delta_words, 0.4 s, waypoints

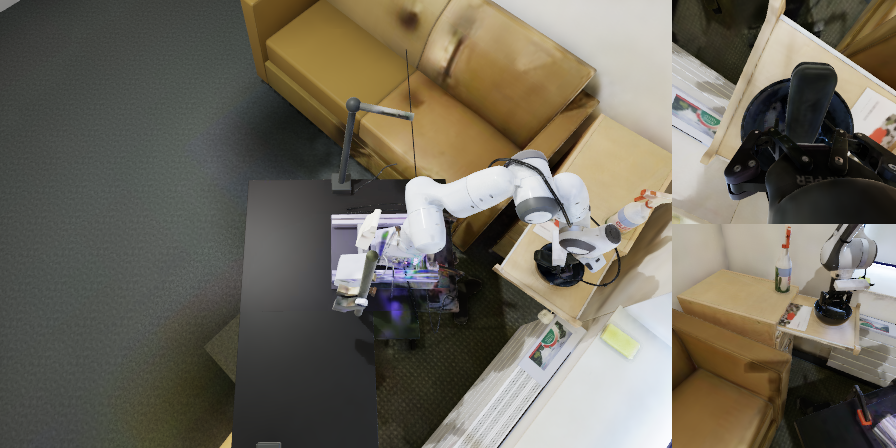R 863 1729 522, -12 99 2, 18 0 98, 76. Camera 1757, 0 93 37, 100 0 0

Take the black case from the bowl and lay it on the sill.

R left 2 away 1 tipaway 0 open 1
